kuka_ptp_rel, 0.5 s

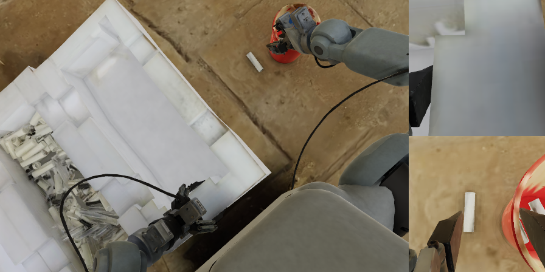R joints -72 18 6 91 78 -26 10, 429 -502 179, 50 -3 -86, -2 -100 2, 52. L joints 75 -41 -4 -134 -6 27 53, 177 -33 359, -3 -82 -57, -100 4 0, 82. Camera 143 30 1331, 16 -14 -98, -65 -76 0

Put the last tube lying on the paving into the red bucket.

R: PTP_REL {A1 1.67, A2 5.81, A3 -2.36, A4 1.44, A5 2.96, A6 2.83, A7 11.23}
R: GRIP(52.0)
L: PTP_REL {A1 -4.76, A2 -7.13, A3 11.47, A4 6.53, A5 10.90, A6 3.74, A7 -1.64}
L: GRIP(71.2)
